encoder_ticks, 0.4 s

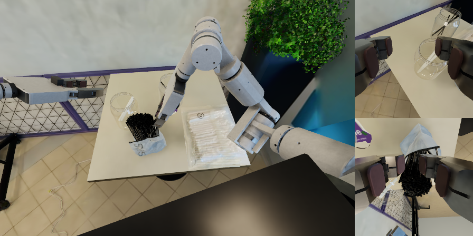R joints 150 -97 50 91 45 -113 0, 518 -77 201, 17 34 -93, -89 46 1, 40. L joints -125 -67 123 -104 -50 66 8, 733 167 283, 51 -62 -59, -78 -63 -1, 100. Torso joints 345. Base. Head -19 55. Camera 57 -21 820, 57 -19 -80, -32 -95 0
3750,940,2615,3083,2565,763,2052,40,621,1282,3442,862,1479,2802,2136,100,345,0,0,2048,1834,2677

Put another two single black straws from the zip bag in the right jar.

3729,941,2598,3084,2550,782,2052,32,621,1282,3442,862,1479,2802,2136,100,345,0,0,2048,1836,2675
